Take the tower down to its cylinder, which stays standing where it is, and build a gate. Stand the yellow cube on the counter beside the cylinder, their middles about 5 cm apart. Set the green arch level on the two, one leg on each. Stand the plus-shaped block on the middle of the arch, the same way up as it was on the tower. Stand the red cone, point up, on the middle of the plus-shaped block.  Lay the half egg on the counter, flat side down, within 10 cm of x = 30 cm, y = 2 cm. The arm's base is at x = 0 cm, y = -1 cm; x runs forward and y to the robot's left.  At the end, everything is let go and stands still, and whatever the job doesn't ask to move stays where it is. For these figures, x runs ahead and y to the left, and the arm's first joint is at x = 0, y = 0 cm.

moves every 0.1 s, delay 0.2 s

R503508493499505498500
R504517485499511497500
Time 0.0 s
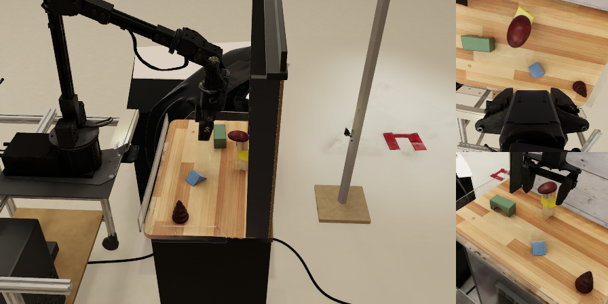C538 R485645451487599503484494599056

R508523478499510496500
R509528473498507498500
R505524479499504500500
R507524480499505499500
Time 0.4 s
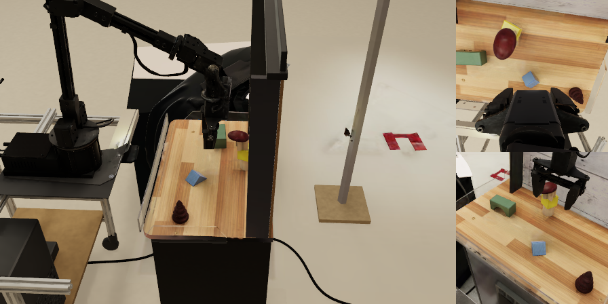C538 R489649447496600503492497600056

R513525477498506497500
R513524478499506498500
R509527481499508498500
R508526483499509497500
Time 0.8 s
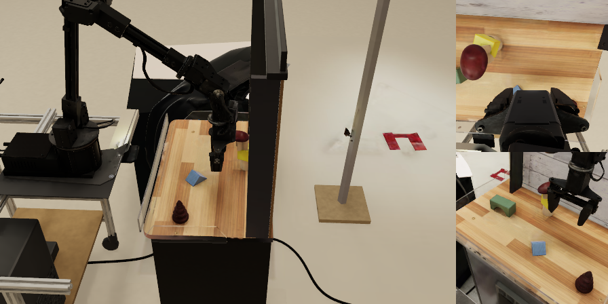C538 R493658440499600502498498600056

R505525485499508499500
R502517488499506500500
R499515492499504500500
R497514495500504500500
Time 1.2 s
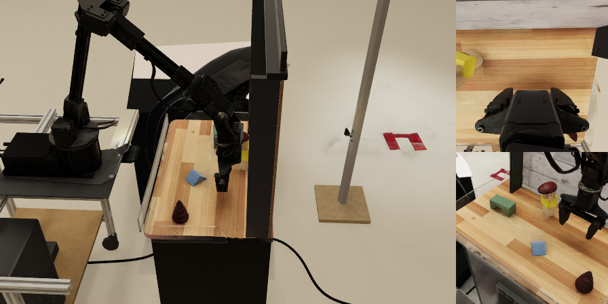C538 R497666435502600501506499600056

R494514496500504501500
R494513496500503502500
R493513497500503502500
R494510497
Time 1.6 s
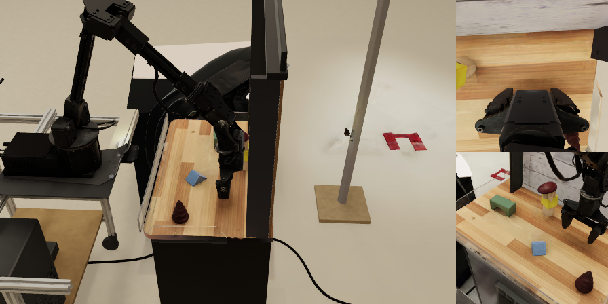C538 R498670434505600500509499600056

R497503499500500501500
R501498502500498500500
R500498501
hold
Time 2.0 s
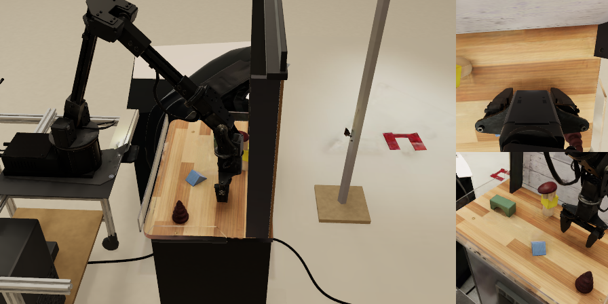C538 R497671434504600500510499599056

hold
R498501499
R498501499
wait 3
R499503500
R498506500
R497508500500500501500
R497509500
R496509501
R496509501501501502500
R497510500
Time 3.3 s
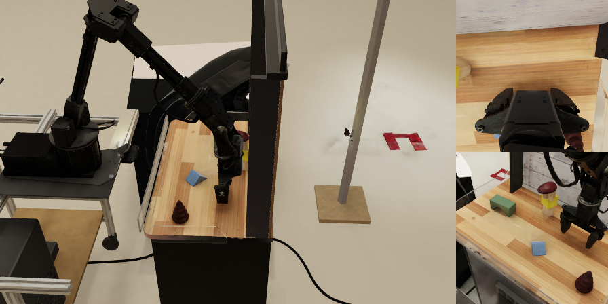C538 R497673434505600500510500599056

R498509500
R499508500
R499509501
R499508501
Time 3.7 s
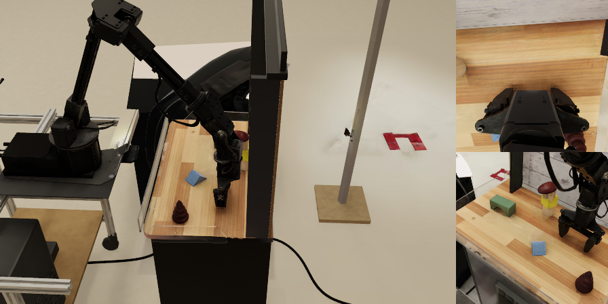C538 R496675434503600500510499599056

R498508501
R498509500
R500500500
R500500500
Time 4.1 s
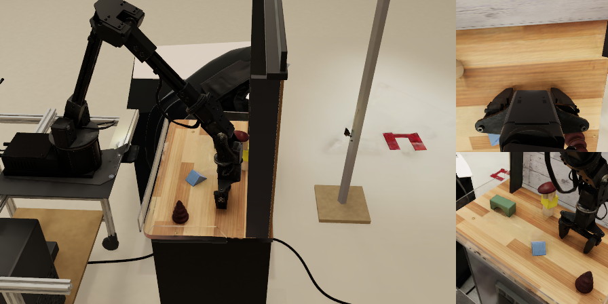C538 R497676434503600500510500599056

R499502500
R499502500
R502486499499501499500
R506469497499502498500
R505456502
R508445506499501497500
R508444513499503497500
R508444518499504497500
R511451530499504497500
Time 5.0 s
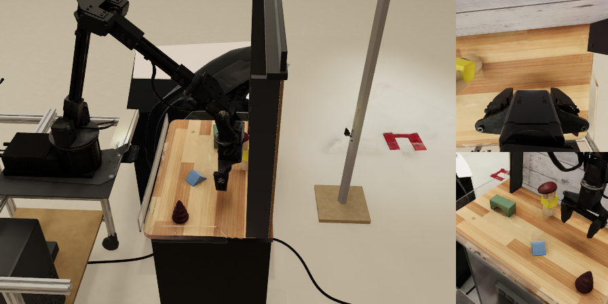C538 R497662436502600501514499599056

R513459539499505497500
R513481542499504499500
R510499536499503501500
R507506529500502503500
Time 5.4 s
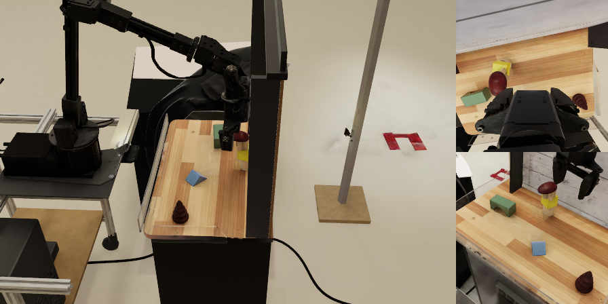C538 R502645449505600501524498597056

R506507521500502502500
R503510516500502502500
R502511512500502501500
R502510509499503500500
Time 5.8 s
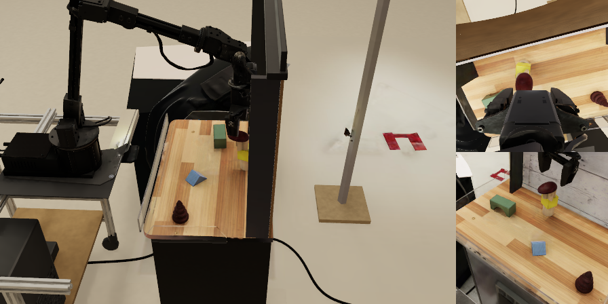C538 R504646457503600501528499596056

R501509507
R502508507500501499500
R502507504
R501501501500501500500
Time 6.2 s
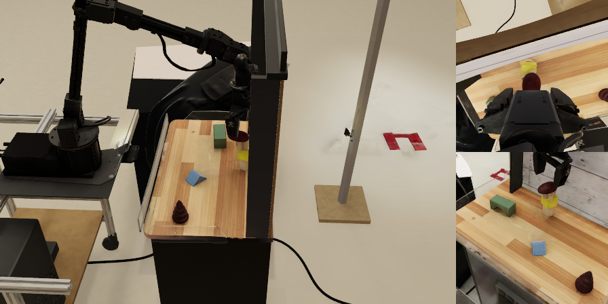C538 R504649460502600500531499595056

R501496498501501499500
R501496498
R501497499
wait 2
R499508499
R498515499500500501500
R498515499
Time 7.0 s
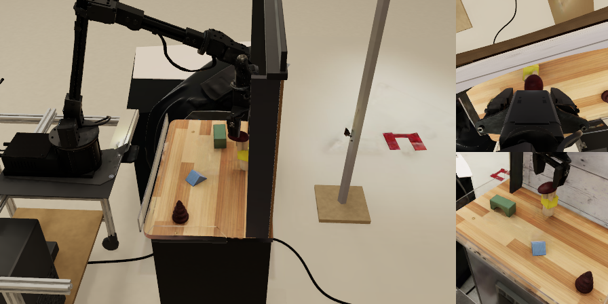C538 R505649460503600500532499595056

R497515499
R498511499
R499509499
R499506499500500501462
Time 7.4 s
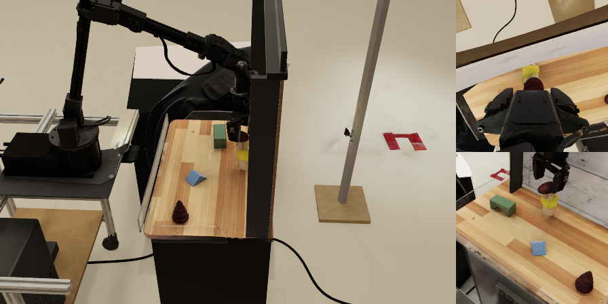C538 R505653460504600500532499595056

R499505499500500501462
R499504499499500501476
R499503499499500500489
R499503500500500501489
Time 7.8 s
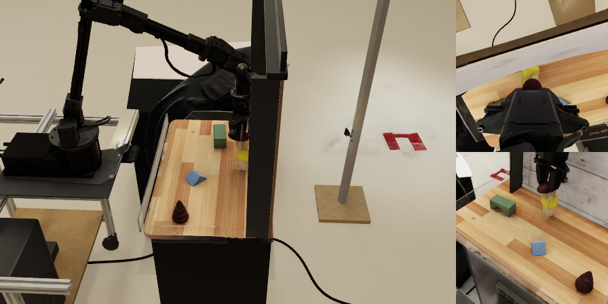C538 R505654460503600500532499595030

R498504500500500501489
R499485494500500499490
R499468488500500498490
R494478477
R490490468500501496490
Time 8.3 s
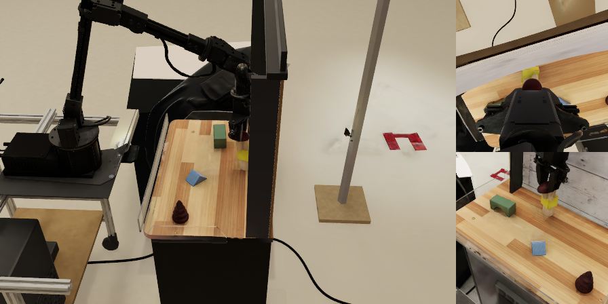C538 R504653460502600500531499595030

R486501465
R486515471500503500490
R490525478501503501490
R489532481501502502490
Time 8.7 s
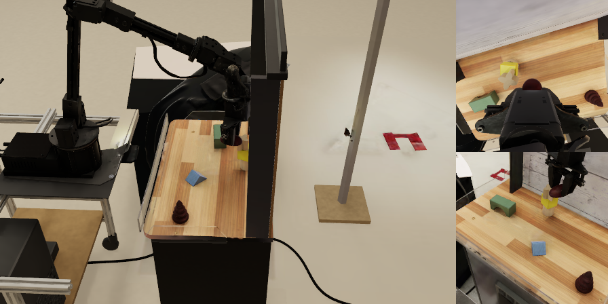C538 R500650449504600500531499595030

R492525485
R493530490501501503490
R495532493
R493534494
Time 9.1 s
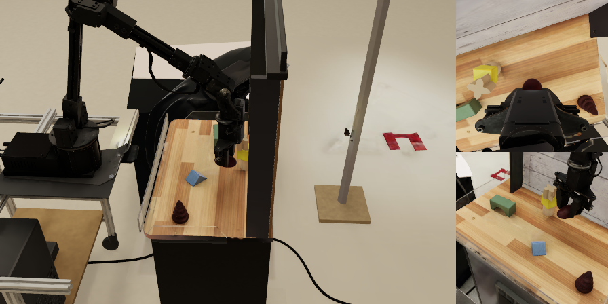C538 R498659442505600500531499595030

R494528494
R496517497
R497515498
R498515499
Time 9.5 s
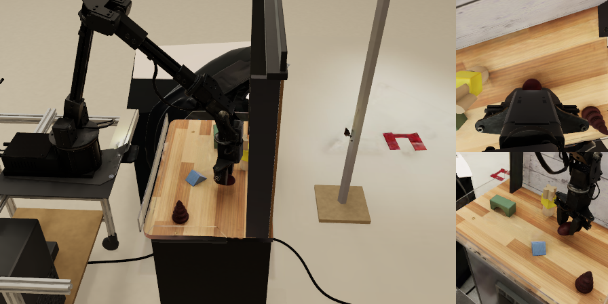C538 R497669440503600500531499595030

R496516499
R496513500
R497511499
R498509499
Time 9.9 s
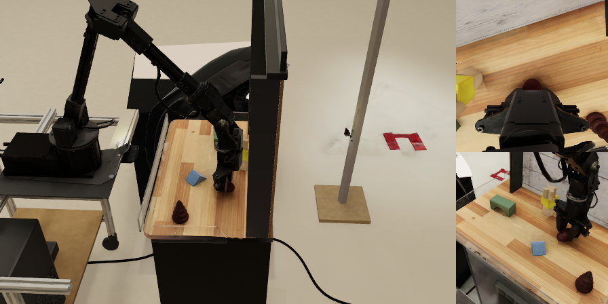C538 R497673440503600500532499595030

R500503501499501500490
R502498503499500499490
R502498503
R501499501
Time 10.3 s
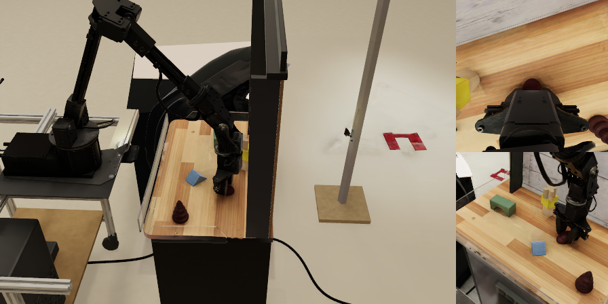C538 R497675440503600500532499595030

hold
hold
R501500501500500500517
R501500501500500500517
R501500501500500500512
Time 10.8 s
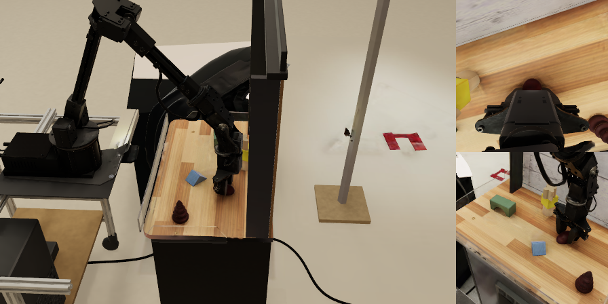C538 R497675440503600500532499595032

hold
hold
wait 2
R502483501500500499511
R505467501500500497511
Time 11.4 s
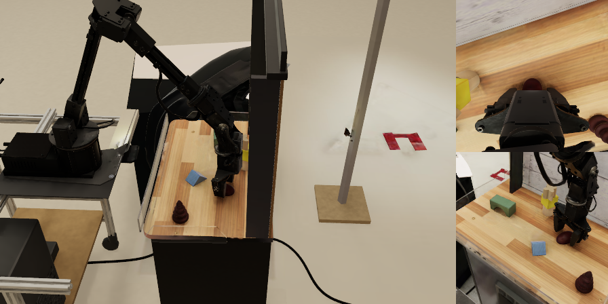C538 R497675440503600500532499595046

R505452504499502498506
R507441506498503497500
R510440515499505497500
R513442523499507497500
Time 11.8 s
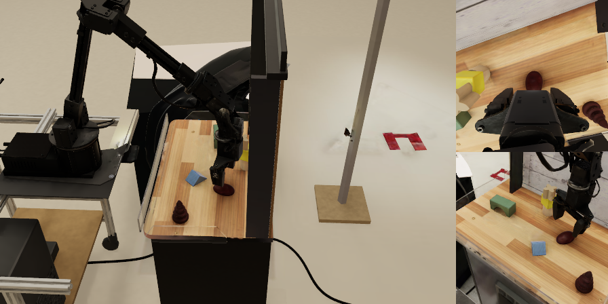C538 R497664442502600500535499594056

R516469530499507499500
R516494531500506500500
R513507527500504502500
R509510522500504504500
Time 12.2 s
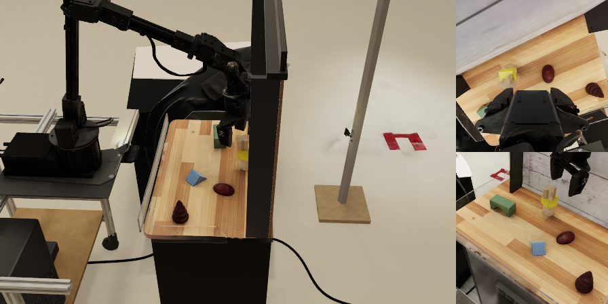C538 R502646450506600500546498589056

R508511516500504502500
R507511511500503500500
R506510507500503499500
R506509506
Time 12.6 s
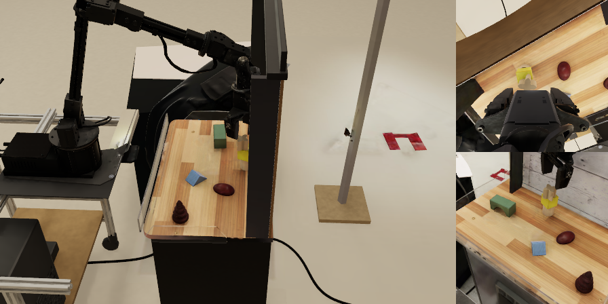C538 R506649458503600500552499585056

R507506505500502498500
R506507505500503498500
R505505504
R501502500
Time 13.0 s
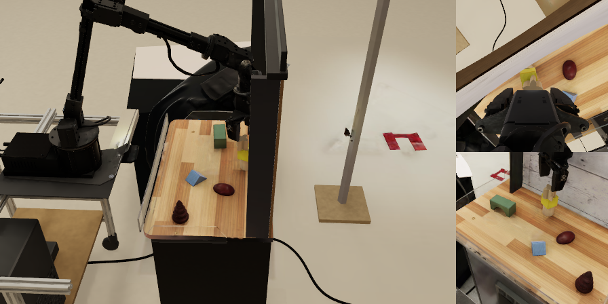C538 R507652460503600499556499583056

R498499497501500501500
R498499496
R499499496
R500499497
R500500497
R500500498
R500500497
R500500497
R500500498
R501499497
R501499497
R500500497
R500500498
R500500497
R500500497
R500500497
R501500497
R500500497
R500500497
R501500497
R500500497
R499500498
R500499497
R500500497
R500500497
R500500498
R501500497
R500510494
R498521491500500502500
R498521492
